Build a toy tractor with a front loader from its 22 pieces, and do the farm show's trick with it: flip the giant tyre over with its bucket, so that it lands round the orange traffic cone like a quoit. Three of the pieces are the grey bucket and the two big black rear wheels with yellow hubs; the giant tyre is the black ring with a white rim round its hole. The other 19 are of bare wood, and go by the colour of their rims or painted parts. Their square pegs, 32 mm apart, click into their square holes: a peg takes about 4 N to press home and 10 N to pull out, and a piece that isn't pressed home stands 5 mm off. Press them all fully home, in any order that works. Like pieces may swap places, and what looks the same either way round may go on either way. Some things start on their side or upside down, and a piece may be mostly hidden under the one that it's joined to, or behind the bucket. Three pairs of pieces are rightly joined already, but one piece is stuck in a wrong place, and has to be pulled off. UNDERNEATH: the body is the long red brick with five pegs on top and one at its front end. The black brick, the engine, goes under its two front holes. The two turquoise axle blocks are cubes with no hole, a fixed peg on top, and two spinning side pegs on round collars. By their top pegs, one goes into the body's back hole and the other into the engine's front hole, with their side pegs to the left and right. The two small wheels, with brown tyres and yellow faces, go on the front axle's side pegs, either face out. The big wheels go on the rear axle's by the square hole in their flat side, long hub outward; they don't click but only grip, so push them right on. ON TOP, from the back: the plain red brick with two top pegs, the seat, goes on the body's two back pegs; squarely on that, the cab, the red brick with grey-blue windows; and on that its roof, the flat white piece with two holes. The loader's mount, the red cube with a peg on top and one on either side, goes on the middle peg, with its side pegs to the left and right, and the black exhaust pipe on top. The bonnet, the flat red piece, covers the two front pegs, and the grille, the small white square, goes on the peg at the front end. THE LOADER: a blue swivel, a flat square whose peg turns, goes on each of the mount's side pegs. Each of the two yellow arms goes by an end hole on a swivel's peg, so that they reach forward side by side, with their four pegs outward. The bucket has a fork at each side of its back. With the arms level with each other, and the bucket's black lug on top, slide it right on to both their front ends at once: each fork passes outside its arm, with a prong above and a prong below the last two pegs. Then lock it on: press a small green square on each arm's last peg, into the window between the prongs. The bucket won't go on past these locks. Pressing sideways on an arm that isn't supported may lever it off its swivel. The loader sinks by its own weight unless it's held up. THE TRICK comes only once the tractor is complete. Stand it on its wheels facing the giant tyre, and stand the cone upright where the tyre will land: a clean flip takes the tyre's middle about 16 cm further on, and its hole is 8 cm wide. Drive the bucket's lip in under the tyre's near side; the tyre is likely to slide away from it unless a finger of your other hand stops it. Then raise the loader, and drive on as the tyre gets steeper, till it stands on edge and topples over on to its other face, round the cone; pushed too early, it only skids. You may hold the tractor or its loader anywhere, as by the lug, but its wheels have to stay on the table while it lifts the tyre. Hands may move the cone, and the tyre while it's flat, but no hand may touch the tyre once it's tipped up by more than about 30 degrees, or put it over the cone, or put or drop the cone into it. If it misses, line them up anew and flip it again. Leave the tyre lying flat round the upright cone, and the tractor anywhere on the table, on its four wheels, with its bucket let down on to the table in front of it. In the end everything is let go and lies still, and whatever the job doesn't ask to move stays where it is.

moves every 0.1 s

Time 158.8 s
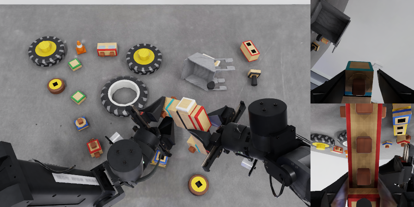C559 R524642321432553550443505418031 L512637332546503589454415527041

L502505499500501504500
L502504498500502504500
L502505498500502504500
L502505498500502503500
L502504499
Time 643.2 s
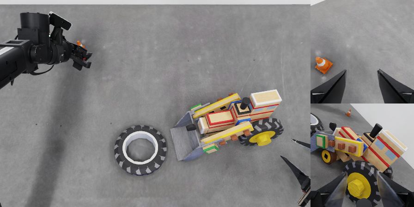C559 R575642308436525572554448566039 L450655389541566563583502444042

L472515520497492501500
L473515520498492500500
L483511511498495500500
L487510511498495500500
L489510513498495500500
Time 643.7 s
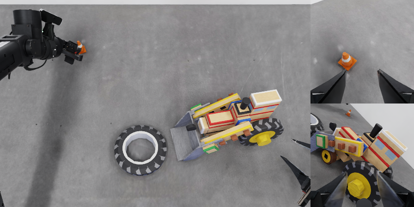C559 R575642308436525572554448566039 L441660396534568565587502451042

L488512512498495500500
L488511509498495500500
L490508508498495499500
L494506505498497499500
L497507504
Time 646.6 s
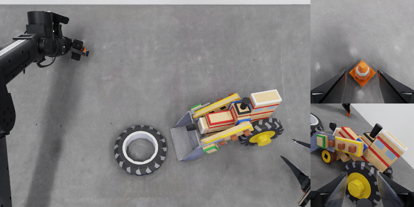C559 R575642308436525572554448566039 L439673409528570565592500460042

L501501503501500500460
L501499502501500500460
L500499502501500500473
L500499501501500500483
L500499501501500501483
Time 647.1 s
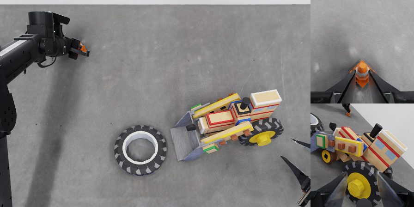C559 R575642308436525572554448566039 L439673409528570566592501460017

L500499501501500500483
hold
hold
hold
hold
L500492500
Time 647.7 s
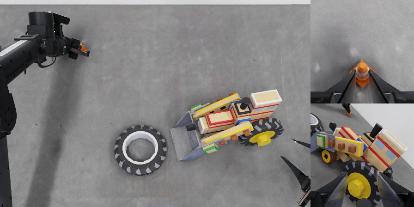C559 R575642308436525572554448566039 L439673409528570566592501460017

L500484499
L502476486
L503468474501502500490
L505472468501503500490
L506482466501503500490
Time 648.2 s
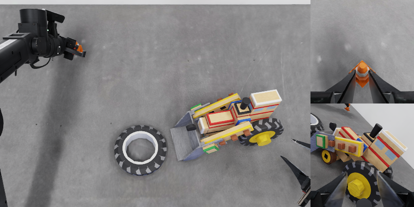C559 R575642308436525572554448566039 L439664399529570565591501459017

L506489469
L506490469501503500490
L506488467501503500490
L507489466501503500490
L507490465
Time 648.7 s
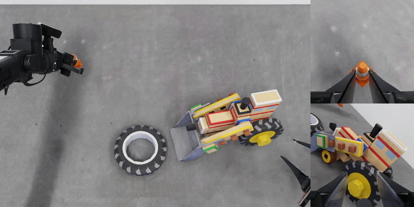C559 R575642308436525572554448566039 L442661382530571563590500457017

L507492465502502500490
L507492465502503500490
L506492465502503500490
L506493464
L506494464
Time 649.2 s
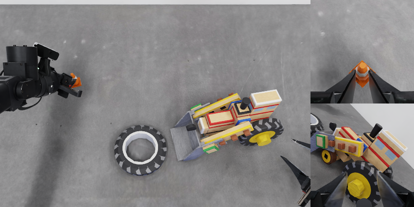C559 R575642308436525572554448566039 L444660365532571563589500454017

L504495479
L504496479501502500490
L504497471
L506497463501502500490
L504497478
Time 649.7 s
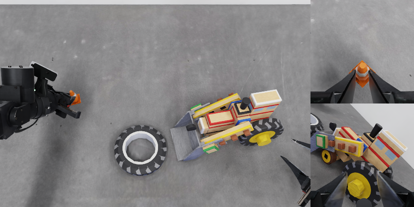C559 R575642308436525572554448566039 L446659351533571562588501452017

L504498478501502500490
L505499470
L506499463500502500490
L503499478
L503501477
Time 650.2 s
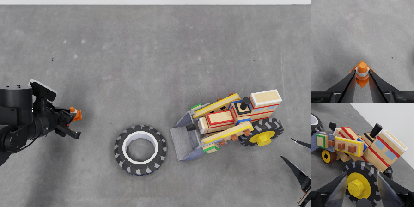C559 R575642308436525572554448566039 L448659337535570562586501450017

L504503469500501500490
L504504463
L502502477
L502504478500501500490
L502507472
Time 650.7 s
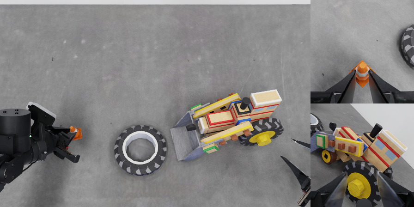C559 R575642308436525572554448566039 L450661325537570561585500448017

L503508468500501501490
L502505477
L501508484500500500490
L500510488
L501509490501501500490
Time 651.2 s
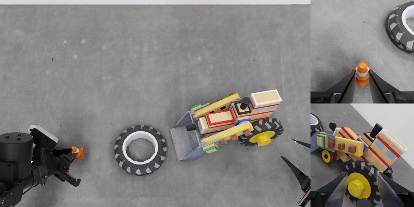C559 R575642308436525572554448566039 L451666314538571559584500446017

L501505493
L500503495
L500503498
L499504501
L499505502
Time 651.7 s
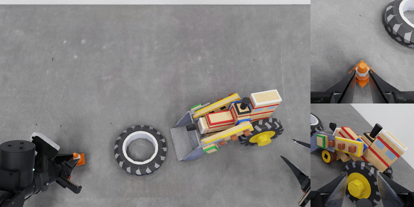C559 R575642308436525572554448566039 L452670311539571559583500445017

L499504502
L499503502
L499500502
L499498502
L499498502
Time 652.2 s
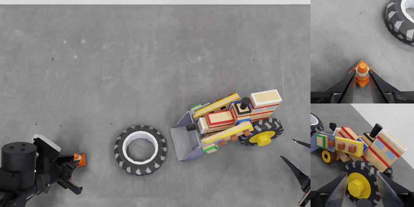C559 R575642308436525572554448566039 L452672311539570559583500445017

L499498501
L499498501
L499498501
hold
hold
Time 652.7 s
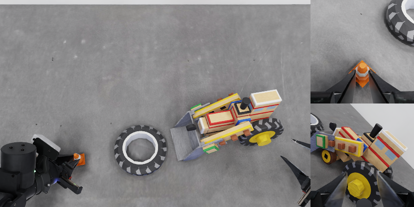C559 R575642308436525572554448566039 L451672311539570560584501445017

hold
L499502500499500501490
L499505499
L499506499
L500505500
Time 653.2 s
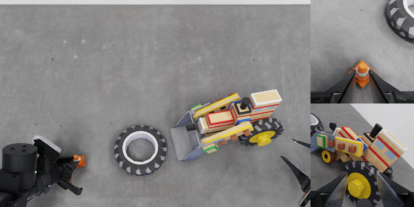C559 R575642308436525572554448566039 L451673311538571559584501445017

L500503501
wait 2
L500501499
hold
L500502499
L500501499
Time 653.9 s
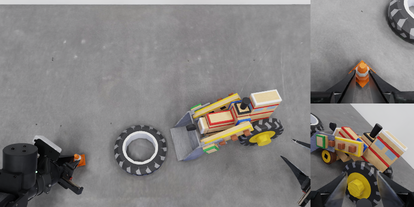C559 R575642308436525572554448566039 L451674311538570560584501445017

hold
L500501498
L500501498
L500501499
hold
L500501499499501500520
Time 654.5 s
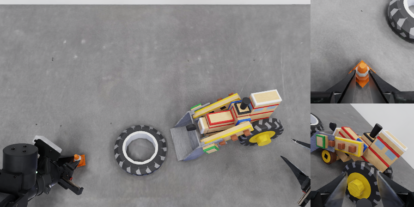C559 R575642308436525572554448566039 L451674311538570560584501445017

L500501499500501500520
L500500500500500500515
L501497502
L501497502
L500498502
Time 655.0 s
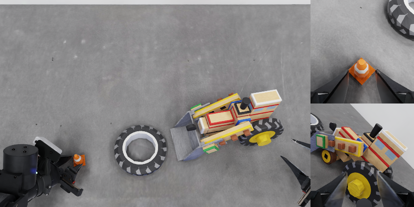C559 R575642308436525572554448566039 L451674310538571559583501445036

L500498502
L500499501
hold
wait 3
R494496502495496499500 L498495496
R488491504489492498500 L495490492
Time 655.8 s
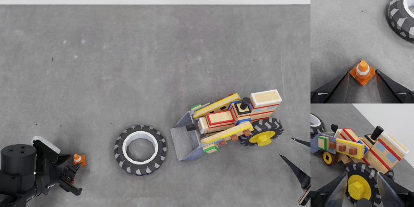C559 R574640309433528569550449570039 L450672311538570561584502446036

R484491506485489496500 L495487486497500501464
R482494506483489496500 L496485482494499502464
R481495506482489494500 L507486485491497504478
R480495506482490493500 L517489489489495506500
R479496507482490492500 L526493496491493507500
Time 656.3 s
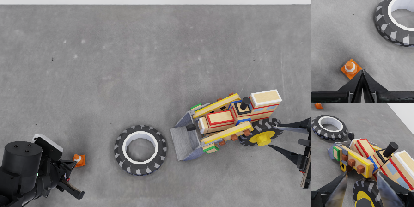C559 R565636312425547547532463587039 L454664306535575556584502445000

R479498508483491491500 L529496502493491508500
R488500504489495494500 L515498504496492505500
R489500504490496493500 L515502508499492505500
R484499506489494490500 L523507511500493507500
R486499506491494492500 L521505511502494505500
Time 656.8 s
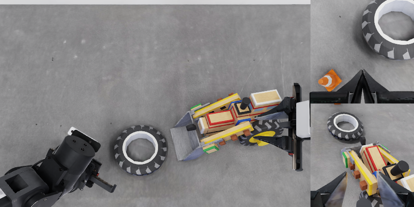C559 R555634316427564524514479597039 L468665308521583552587508452000

R485501507491495490500 L511506513503495502500
R480501508489493487500 L506511513502496502500
R475501511490492484500 L503508509502498502500
R476503511490492483500 L500501505
R476505510492493482500 L499499503
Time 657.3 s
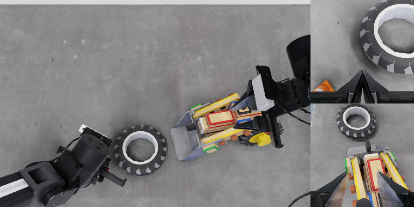C559 R544633321442581504496492600039 L470668311519582554589510455000

R475508510493493481500 L498500501
R474512510496493480500 L498500501
R476516511498494481500 L498500501
R487511507499497487500
R492514506501498490500
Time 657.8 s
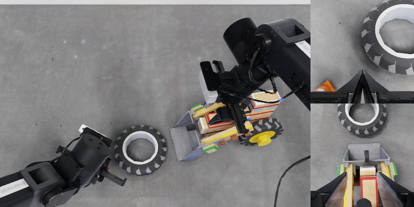C559 R532638325465593494484500599039 L470668311518581555589511456000

R492516505501498491500
R489518505502497492500
R491515506502498493500
R494511506502499494500
R496510505501499497500
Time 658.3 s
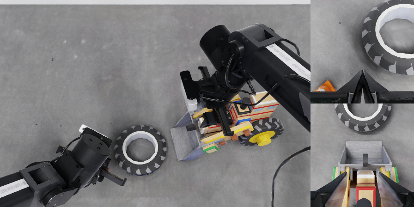C559 R529644325476597494480501598039 L470668311517581555589511456000

R498509504
R498510503
R498511502501500499500
R497511502
R498509503
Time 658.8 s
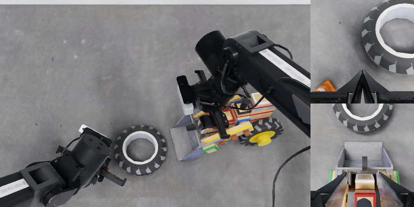C559 R528647326476597495479500598039 L470668311517582555589511456000

R499505503
R500503503
R500503502
R500503502
R500502502
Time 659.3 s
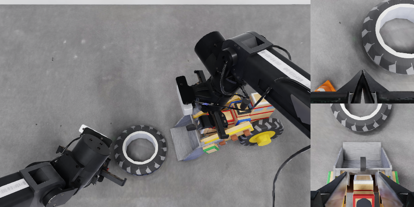C559 R528648326476597495480500598039 L470668311517582555589511456000

hold
hold
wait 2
R497507500 L501508505
R496512500500500499500 L503514510
R496511499 L503512509
